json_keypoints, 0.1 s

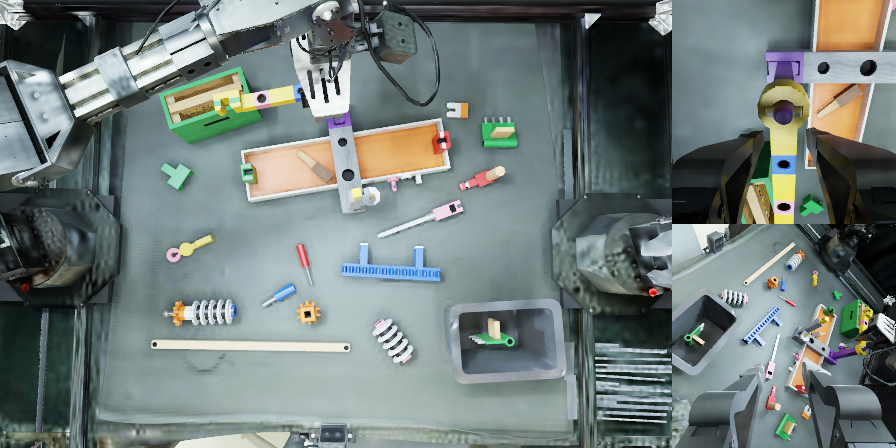R -10 -304 340, -3 70 -71, 72 51 47, 32. L 231 26 149, 1 1 -100, -98 -17 -1, 33. Camera -5 -7 717, 7 1 -100, 1 -100 0
{"right": {"points": [-5.6, -388.0, 425.7, -28.5, -317.0, 328.1, 8.9, -290.2, 352.8]}, "left": {"points": [230.0, 25.3, 268.9, 204.5, 21.4, 148.7, 256.8, 30.6, 149.1]}}

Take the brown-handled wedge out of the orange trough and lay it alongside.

{"right": {"points": [-5.9, -375.2, 424.4, -25.4, -306.5, 324.5, 11.8, -279.9, 349.0]}, "left": {"points": [229.3, 25.0, 300.7, 203.6, 21.1, 180.5, 256.3, 30.7, 180.9]}}
